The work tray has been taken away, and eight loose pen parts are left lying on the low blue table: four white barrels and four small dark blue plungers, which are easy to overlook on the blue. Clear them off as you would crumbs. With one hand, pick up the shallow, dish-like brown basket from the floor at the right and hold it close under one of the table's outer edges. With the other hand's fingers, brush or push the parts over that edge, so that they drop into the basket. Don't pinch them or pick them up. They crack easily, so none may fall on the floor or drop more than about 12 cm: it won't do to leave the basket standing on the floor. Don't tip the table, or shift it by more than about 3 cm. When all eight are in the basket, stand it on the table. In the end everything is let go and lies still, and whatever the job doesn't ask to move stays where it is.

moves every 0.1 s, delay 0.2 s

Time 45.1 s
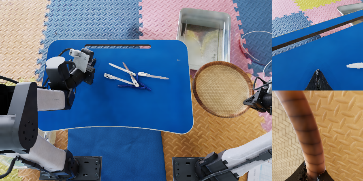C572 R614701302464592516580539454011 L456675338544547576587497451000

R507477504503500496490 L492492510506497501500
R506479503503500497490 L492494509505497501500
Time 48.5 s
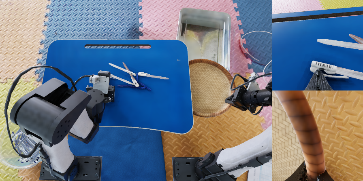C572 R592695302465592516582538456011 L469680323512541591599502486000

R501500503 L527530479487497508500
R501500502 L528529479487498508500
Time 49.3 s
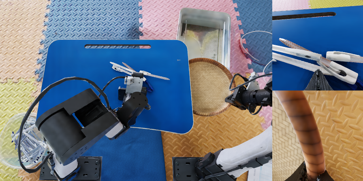C572 R592695303467593518582537456011 L498680322513542590599500485000

L524530485491499511500
L525530486491500511500
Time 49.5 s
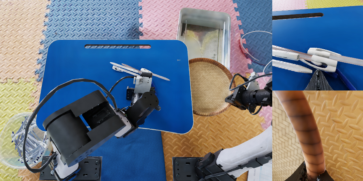C572 R592695303467593518582537456011 L506680322514542590599500485000

L526530486491500511500
L526531487491500512500
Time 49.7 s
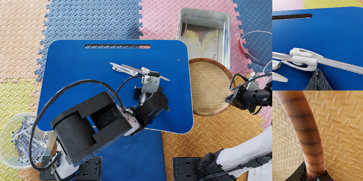C572 R592695303467593518582537456011 L512680322514542589599499485000

L526531487492500512500
L525531488492501512500
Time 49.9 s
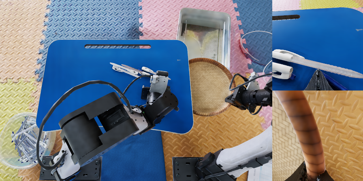C572 R592695303467593518582537456011 L520680323514543589599499484000

L525532488492501512500
L525532489492501512500
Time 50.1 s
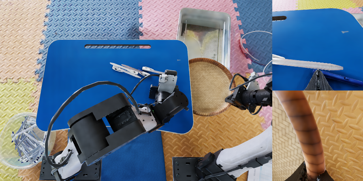C572 R592695303467593518582537456011 L527680323515543589599499484000

L526532489492501512500
L526532489493501512500
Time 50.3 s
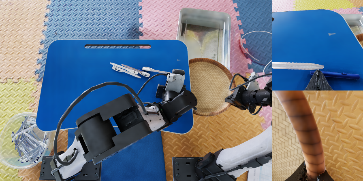C572 R592695303467593518582537456011 L534680324515543589599499484000

L525532490493501512500
L523532490493501512500
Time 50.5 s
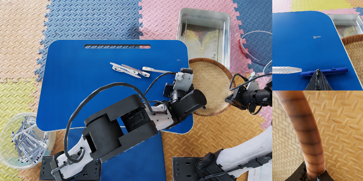C572 R592695303467593518582537456011 L541680325515543589599499484000

L520532490493501512500
L515518490495501512500
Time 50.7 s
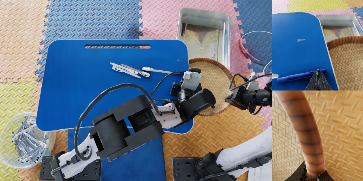C572 R592695303467593518582537456011 L547680326515543589599499484000

L511505490497500512500
L503477492498500509500
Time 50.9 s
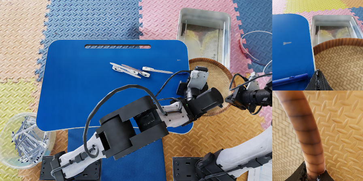C572 R592695303467593518582537456011 L553680327515543589599500483000

L499451495501500505500
L486442500504502499500
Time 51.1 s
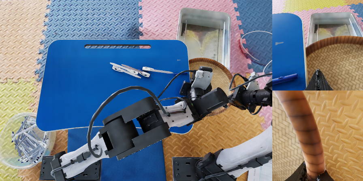C572 R592695303467593518582537456011 L555680326514545588598503482000

L478430506507505491500
L454441508508509490500
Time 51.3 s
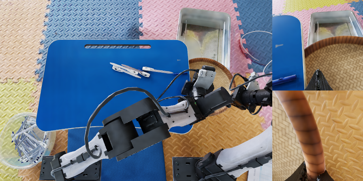C572 R592695303467593518582537456011 L555677326514546587598506482000

L435459514507511491500
L420478514506512496500
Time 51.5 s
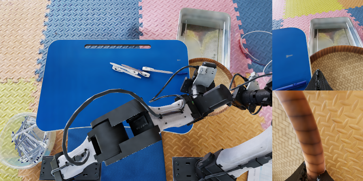C572 R592695303467593518582537456011 L552668326518544588598503479000

L419484511505514497500
L422482507505516497500
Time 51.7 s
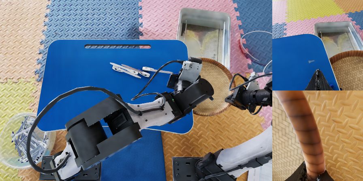C572 R592695303467593518582537456011 L537665328521543588597502476000

L425481505505518496500
L427481504506519496500
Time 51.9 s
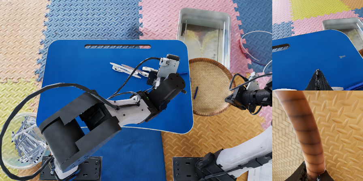C572 R592695303467593518582537456011 L520666331523544587596503473000

L428485502505521497500
L430488499505521498500
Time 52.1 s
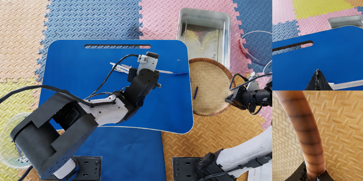C572 R592695303467593518582537456011 L504666333526545586595503470000

L432490498505521498500
L443490501508515498500
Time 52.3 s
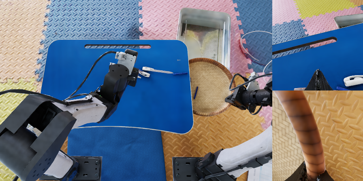C572 R592695303467593518582537456011 L488666335529546584594502467000

L453491505512509498500
L476507500507505499500
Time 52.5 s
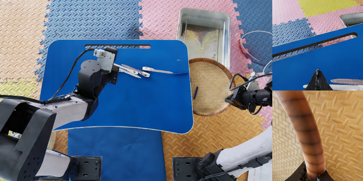C572 R592695303467593518582537456011 L472667337531546583594501465000

L489528494500502500500
L500527490497502500500
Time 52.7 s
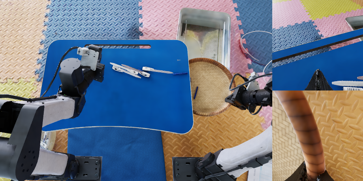C572 R592695303467593518582537456011 L462666339531542585594502465000

L502514490
L504498494503502499500
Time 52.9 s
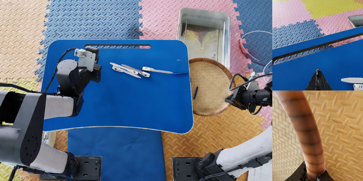C572 R592695303467593518582537456011 L460671339531544584594501465000

L504496495503502499500
L504499493502502500500
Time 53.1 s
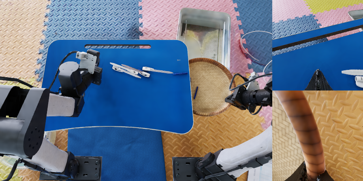C572 R592695303467593518582537456011 L460673338531545584594501465000

L504500492
L504500494
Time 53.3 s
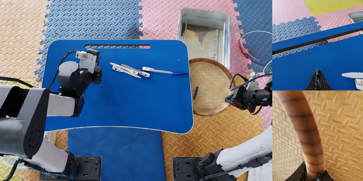C572 R592695303467593518582537456011 L460673339531544585594501465000

L503499497
L502497499
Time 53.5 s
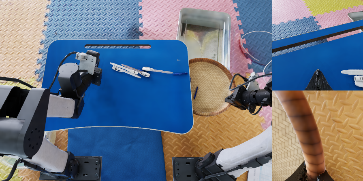C572 R592695303467593518582537456011 L460673337531544584594501465000

L502498499
L502500499
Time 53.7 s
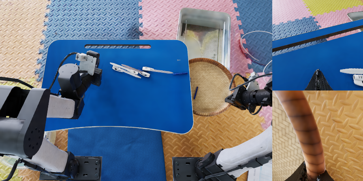C572 R592695303467593518582537456011 L460673337531543585593502464000

hold
hold
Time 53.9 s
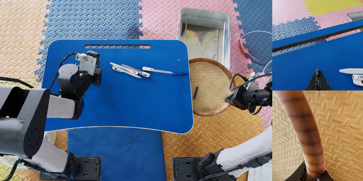C572 R592695303467593518582537456011 L460673337532543585593502464000

L490500509499488500500
L480501519498475500500
L481500532500470499500
L484498542503469498500
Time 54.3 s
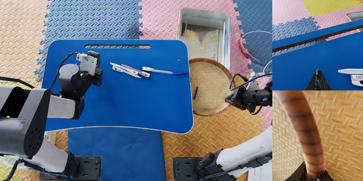C572 R592695303467593518582537456011 L460673337530543585594502466000

L492506535504480498500
L498511522505490498500
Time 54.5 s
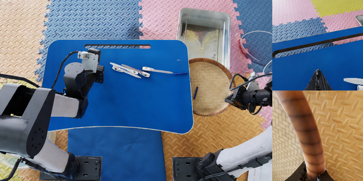C572 R592695303467593518582537456011 L460673341521542588597502476000

L497522508500494499500
L497528503497494499500
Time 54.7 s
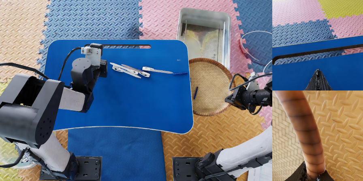C572 R592695303467593518582537456011 L461675346514542590599503483000

L505526498494493500500
L511526494492492501500
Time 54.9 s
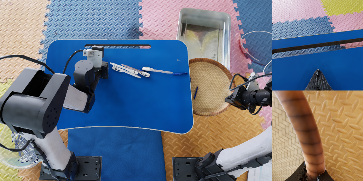C572 R592695303467593518582537456011 L461679345514543589599503483000

L522526492490495502500
L526527491490497502500
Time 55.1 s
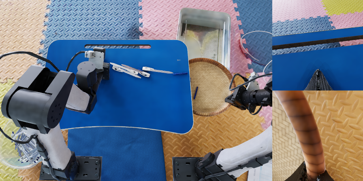C572 R592695303467593518582537456011 L462680345513542590599503485000

L529527493490499502500
L531527493490501503500
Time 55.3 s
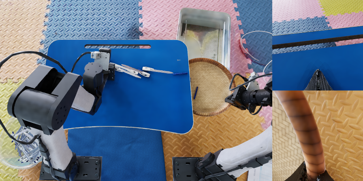C572 R592695303467593518582537456011 L468680345514542590599502483000

L534528494489504503500
L535528494489506504500
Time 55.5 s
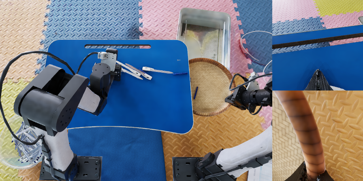C572 R592695303467593518582537456011 L475680344517542589598502481000

L535528495489509504500
L536528495490510504500
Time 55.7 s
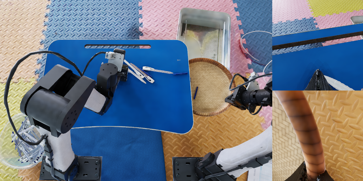C572 R592695303467593518582537456011 L482680344521542588597502476000

L534528494490511504500
L533528494490511505500
